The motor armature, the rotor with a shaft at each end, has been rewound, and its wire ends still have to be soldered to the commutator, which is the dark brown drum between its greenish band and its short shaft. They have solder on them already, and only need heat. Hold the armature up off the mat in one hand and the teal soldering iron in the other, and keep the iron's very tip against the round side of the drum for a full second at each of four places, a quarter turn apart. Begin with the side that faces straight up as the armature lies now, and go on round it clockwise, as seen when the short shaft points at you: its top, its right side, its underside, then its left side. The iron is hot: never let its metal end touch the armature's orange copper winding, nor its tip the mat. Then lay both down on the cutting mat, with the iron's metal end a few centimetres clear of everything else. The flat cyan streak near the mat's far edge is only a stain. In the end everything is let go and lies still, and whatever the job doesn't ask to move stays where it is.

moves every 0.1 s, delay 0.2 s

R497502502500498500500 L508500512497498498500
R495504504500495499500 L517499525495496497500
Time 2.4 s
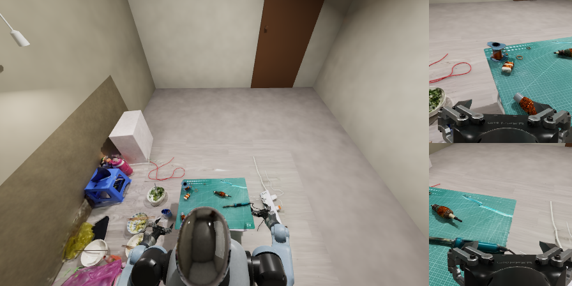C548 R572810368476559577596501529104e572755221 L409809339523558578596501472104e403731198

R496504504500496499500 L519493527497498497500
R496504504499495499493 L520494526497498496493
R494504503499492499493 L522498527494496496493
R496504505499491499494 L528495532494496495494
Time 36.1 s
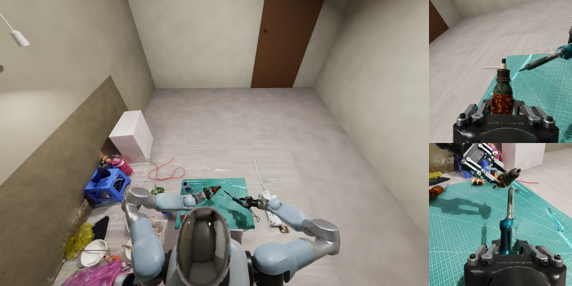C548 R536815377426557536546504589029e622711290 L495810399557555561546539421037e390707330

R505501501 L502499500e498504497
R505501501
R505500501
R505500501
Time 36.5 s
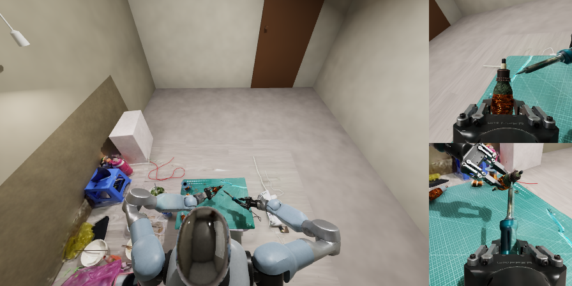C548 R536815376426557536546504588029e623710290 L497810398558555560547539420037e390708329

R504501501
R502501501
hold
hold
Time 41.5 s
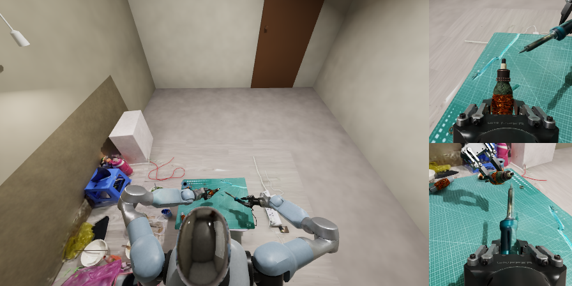C548 R540818376424561523531503595029e620711295 L487816392550577539537522410037e389700331

R506523501499485492490 L488517501484501509490
R506522501499485492490 L489517502484502510490
R507521500499485492490 L490517505485502510490
R506519501499485492490e477513521 L490517506485501510490
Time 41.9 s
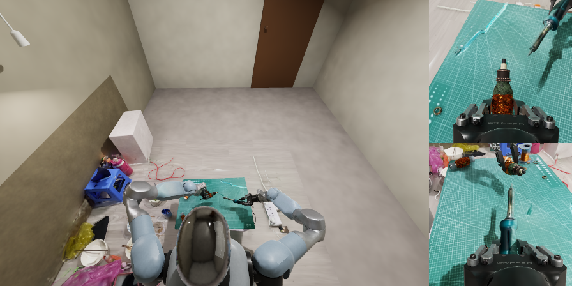C548 R540826377427568505508501600029e612716306 L483823389540590517531504405037e397698336

R506517501499485492490e476512520 L491516506485501510490
R505515502499486493490 L492514506485501510490
R506515501499489494490 L492514506486501509490
R507515500499492495490 L492514506488501508490e549511511
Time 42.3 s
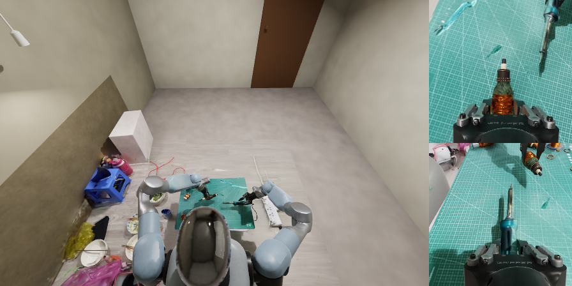C548 R540831377434574488485502599029e603720315 L482829388527596493527486405037e413699343

R508514498499496496490 L492513507493500506490e535511506
R506512498 L492511508497499504490
R506509497 L494507504
R505510496 L496506502
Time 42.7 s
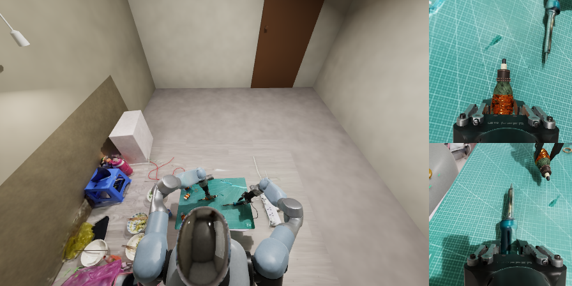C548 R540835378438577483478503597029e597722320 L481834389520596481527476407037e427702346

R505510496 L498507501
R505509496 L498506500
R505509497 L498506500
R504510497 L498506501
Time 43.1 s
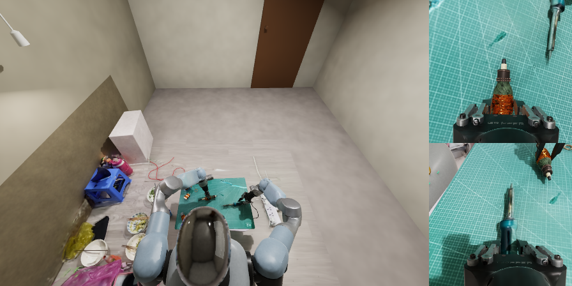C548 R540837378438577483478503597029e596723320 L480836389519596481528476407037e429704346

R504508496 L498504501
R505506496 L498502501
R505505496 L498501501
R505505496 L498501500
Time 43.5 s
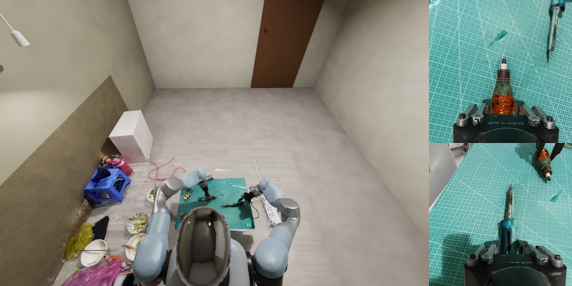C548 R540838378438577483478503597029e595724320 L480837390519596481528476407037e430706346

R504504496 L498501500
R504504496 L498501500
R503503497 L498500500
R503502498
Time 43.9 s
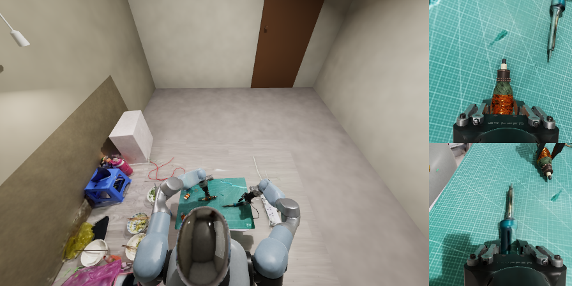C548 R541839378438577483477503597029e595724320 L480837390519596481528476407037e430706346

R502501499
hold
R501500500500500500530 L499500500500500500526
R501500500500500500530 L499500500500500500526
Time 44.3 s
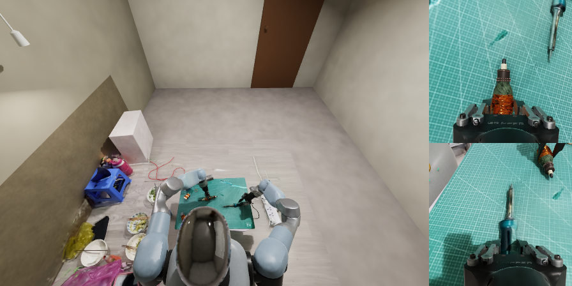C548 R541839377439577483478504597029e595724320 L480837390519596481528476407037e430706346

R501500500500499500527 L499500500500500500523
R501500500499499500510 L499500500500500500508
hold
R498500501
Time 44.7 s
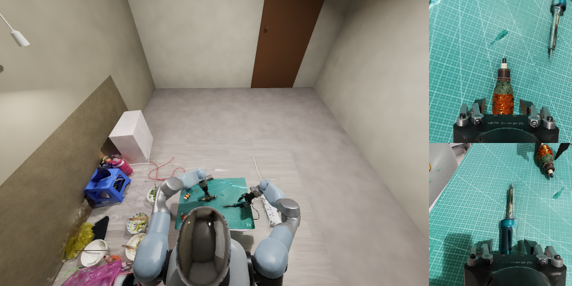C548 R542839377439577482477505597058e595724320 L480837390519596481528476407061e430706346

hold
hold
R505490502 L498489502
R511481504 L496478504
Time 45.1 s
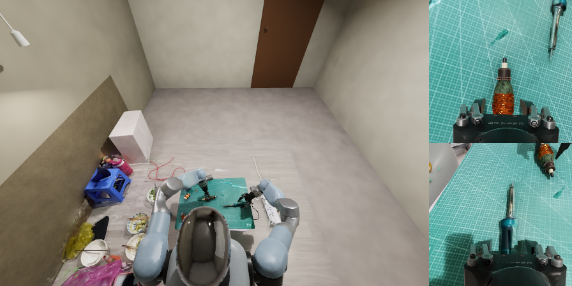C548 R542839377439577482477505597058e595724321 L480837390519596481528476407061e429705346

R519468507 L495462507
R521460507 L495454507
R517458507 L497453506
R512460506 L498456505
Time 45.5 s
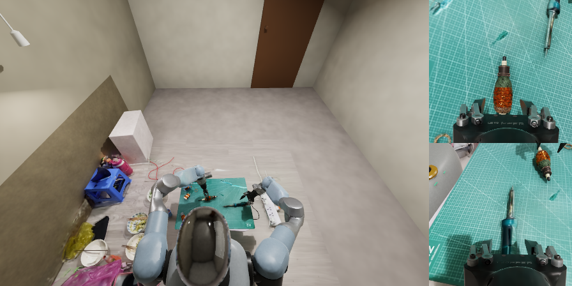C548 R548828379439577482477505597058e600719319 L477825392518596481528476407061e425697347

R505477502 L501475501
R501492501 L503491500
L503501497
L502501498
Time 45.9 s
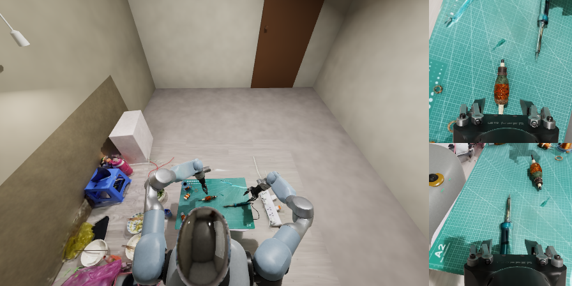C548 R551818380439577482477504597058e605713317 L476814393519596482528477407061e421688347

hold
hold
hold
hold
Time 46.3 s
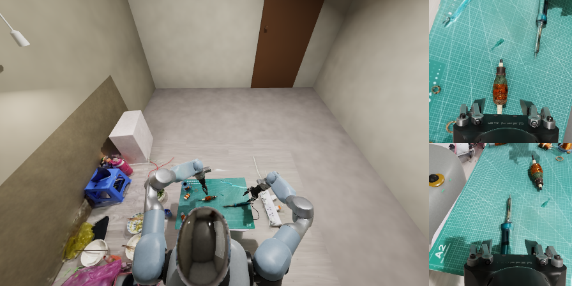C548 R551818380439577482477504597058e605713317 L476814393519596481528476407061e421688347

hold
hold
hold
hold
